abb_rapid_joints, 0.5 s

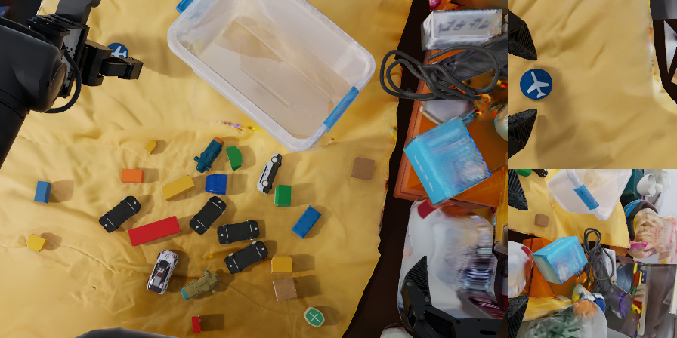R joints 60 -10 -4 -143 -6 25 4, 261 -230 226, 79 12 -60, 16 -99 1, 95. L joints -17 22 -14 -72 17 57 -8, 476 307 15, 39 -7 -92, -18 -98 0, 61. Camera 165 6 993, 18 4 -98, 21 -98 0
T_ROB_R: MoveAbsJ [59.6,-10.2,-3.9,-143.4,-6.3,25.1,3.5], vmax, fine, tool0;
T_ROB_R: g_MoveTo 94.6;
T_ROB_L: MoveAbsJ [-17.0,22.5,-13.8,-72.1,17.0,56.7,-7.8], vmax, fine, tool0;
T_ROB_L: g_MoveTo 60.9;

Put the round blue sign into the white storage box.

T_ROB_L: MoveAbsJ [-17.9,22.3,-14.3,-70.5,16.8,56.3,-8.2], vmax, fine, tool0;
T_ROB_L: g_MoveTo 0.0;
